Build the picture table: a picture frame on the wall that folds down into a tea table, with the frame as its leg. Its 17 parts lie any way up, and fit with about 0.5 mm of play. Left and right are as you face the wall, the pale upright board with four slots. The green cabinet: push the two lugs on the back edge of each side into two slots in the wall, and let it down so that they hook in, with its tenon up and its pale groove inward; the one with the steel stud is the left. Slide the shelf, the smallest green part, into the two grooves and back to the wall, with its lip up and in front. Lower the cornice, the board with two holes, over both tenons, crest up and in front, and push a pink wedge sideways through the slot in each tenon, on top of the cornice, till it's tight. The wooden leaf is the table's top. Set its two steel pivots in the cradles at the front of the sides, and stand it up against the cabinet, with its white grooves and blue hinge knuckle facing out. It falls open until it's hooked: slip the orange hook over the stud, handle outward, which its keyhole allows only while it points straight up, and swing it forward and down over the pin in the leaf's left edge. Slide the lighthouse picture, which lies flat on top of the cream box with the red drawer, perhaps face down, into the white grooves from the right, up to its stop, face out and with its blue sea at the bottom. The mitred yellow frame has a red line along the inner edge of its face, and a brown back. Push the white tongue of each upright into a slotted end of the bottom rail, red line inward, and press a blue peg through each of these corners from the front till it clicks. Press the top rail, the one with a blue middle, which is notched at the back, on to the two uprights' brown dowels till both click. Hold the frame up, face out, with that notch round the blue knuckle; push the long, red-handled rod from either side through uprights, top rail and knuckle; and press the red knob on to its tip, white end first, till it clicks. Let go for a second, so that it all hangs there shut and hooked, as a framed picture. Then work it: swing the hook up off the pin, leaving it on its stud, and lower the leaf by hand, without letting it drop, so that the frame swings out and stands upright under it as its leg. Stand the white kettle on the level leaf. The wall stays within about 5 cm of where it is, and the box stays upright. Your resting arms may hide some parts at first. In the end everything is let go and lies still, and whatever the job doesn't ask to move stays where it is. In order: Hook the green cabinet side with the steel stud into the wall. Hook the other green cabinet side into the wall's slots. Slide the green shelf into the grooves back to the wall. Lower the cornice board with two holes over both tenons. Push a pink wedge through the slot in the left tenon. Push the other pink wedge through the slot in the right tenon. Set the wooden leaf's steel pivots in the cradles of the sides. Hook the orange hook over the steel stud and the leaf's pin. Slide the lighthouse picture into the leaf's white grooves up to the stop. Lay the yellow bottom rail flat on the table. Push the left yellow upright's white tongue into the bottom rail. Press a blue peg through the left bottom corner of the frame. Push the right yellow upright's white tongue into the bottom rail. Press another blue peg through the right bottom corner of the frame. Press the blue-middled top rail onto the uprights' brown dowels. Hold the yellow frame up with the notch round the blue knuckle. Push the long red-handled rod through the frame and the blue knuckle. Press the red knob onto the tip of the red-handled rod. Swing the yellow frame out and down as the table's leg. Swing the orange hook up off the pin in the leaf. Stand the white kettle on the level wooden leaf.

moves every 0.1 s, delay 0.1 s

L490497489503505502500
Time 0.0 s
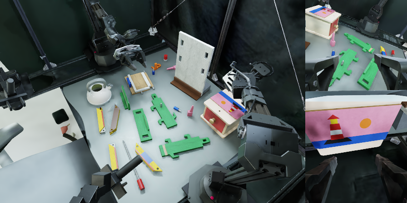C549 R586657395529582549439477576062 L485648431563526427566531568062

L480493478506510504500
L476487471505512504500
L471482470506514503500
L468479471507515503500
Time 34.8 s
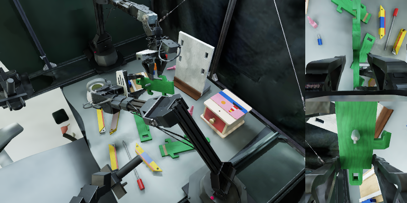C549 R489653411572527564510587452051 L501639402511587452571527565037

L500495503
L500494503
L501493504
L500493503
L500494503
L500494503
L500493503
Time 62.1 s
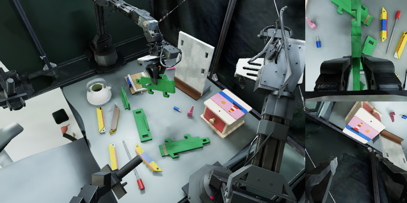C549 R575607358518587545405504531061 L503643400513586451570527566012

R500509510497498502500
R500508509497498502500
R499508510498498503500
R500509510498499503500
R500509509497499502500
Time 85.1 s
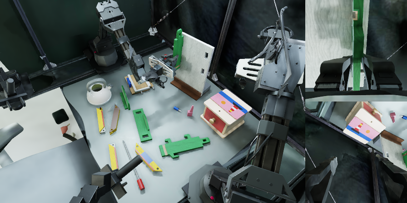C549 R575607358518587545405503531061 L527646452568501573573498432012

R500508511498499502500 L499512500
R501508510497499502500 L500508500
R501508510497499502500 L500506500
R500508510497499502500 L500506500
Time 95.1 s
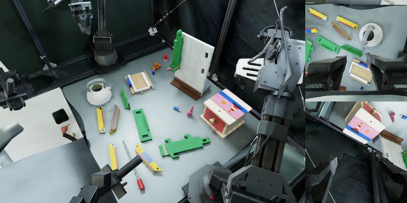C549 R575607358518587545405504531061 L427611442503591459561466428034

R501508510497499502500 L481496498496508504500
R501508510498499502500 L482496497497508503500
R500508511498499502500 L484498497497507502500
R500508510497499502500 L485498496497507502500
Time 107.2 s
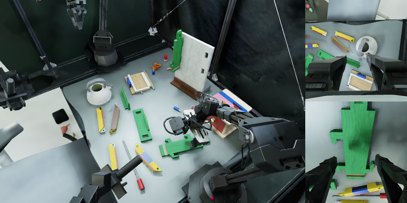C549 R534686357475597495528502404061 L420607445491587452557465426034

R497505498497501501500 L497501495
R498505498497501501500 L497501495
R498505498497501501500 L497501495
R498505498 L497501494
R498505498497501501500 L497500494
R498505498497501501500 L496501494
R497505498497501501500 L497501495
R498505498497501501500 L497501495
R496511498 L496501495
R495516497497501501500 L496501495
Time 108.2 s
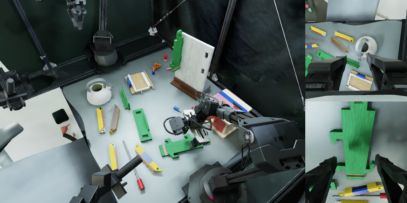C549 R534686357475597495528502404061 L420607445491587452557465426034

R495518496497501501500 L497500495
R494518493496501501500 L497501495
R495516492496500500500 L497500495
R495516492496500500500 L497501495
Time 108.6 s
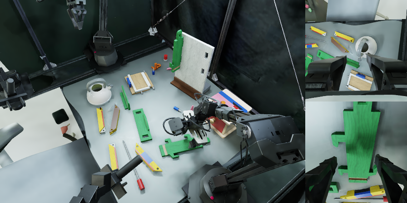C549 R533689358474597496527503404061 L420607445491587452557465426034

R495516492495500500500 L496501495
R495517491495500501500 L497501495
R495515491496500501500 L497501495
R496512491496500500500 L497500495
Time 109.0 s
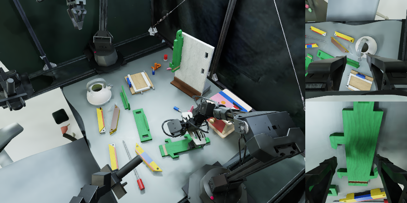C549 R532692358474597496527503404061 L420607445491587452557465426034

R497510491496500500500 L496500495
R498509492496500500500 L497501495
R498509492495501500500 L497501495
R498509492495501500500 L497501495
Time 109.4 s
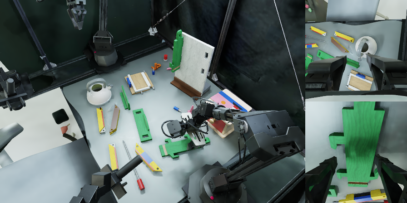C549 R532692358474597496528503404061 L420607445491587452557465426034

R498509491495501500500 L497501495
R498508492496500501500 L497500495
R498508492496500501500 L497501495
R498508493496500500500 L497501495
R499508493496501500500 L496500495
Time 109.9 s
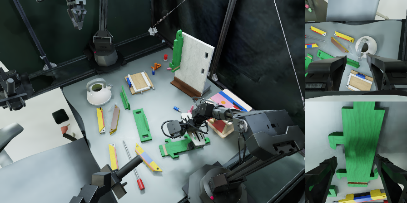C549 R532692358474597496528503404061 L420607445491587452557465426034

R499508492496501500500 L497500495
R498508492496501500500 L496501495
R499508492496501500500 L497501495
R498511488494501500500 L497501495
R497514485492501500500 L497500495
R497515485491501501500 L497500495
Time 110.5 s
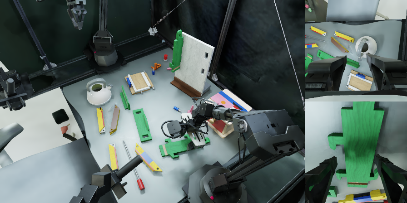C549 R532693357474597495527502404061 L420607445491587452557465426034

R497513487493501501500 L497501495
R498510489495501501500 L497501495
R498508490495501500500 L497500495
R499508491495501500500 L497501495
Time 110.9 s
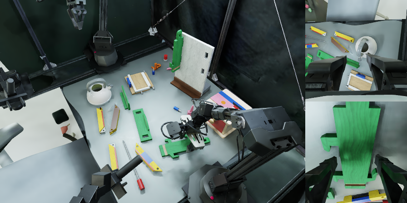C549 R531694356474596492527500404061 L420607445491587452557465426034

R498508492496500500500 L497501495
R499504496498500500500 L497501495
R500500500500500500500 L496501495
L497501495
R499502499 L496500495
R499504497 L497500495
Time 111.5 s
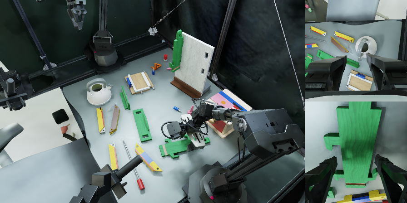C549 R532693356474596494528502404061 L420607445491587452557465426034

R498505497 L497501495
R499505497 L497501495
R498505497 L497500495
R498505497 L497500495
R498505498 L497500495
R499505497 L497500495
R499505497 L497501495
R499505497 L497500496
R498505497 L498500496
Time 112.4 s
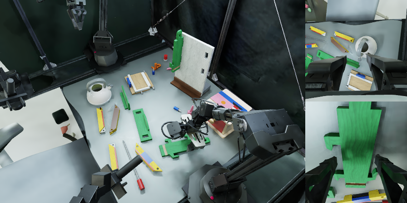C549 R532693356474596494528501404061 L420607445491588453557465425034

R498505497 L497500496
R498505497 L497500496
R499504497 L497500496
R498507496497501500500 L497500496
R497509495495501501500 L498500496
R497508495495501501500 L497500496
R498506496496501500500 L497499496
R498504498 L498500496
R498504498 L497499496
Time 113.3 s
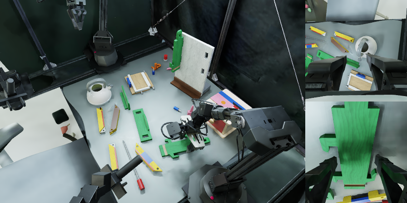C549 R532694355474596492527499404061 L420608445491588453557465425034

R498503499499500500500 L497499496
R498501500 L498499496
R498501499 L497499496
R498502500 L497499496
R498502499 L498499496
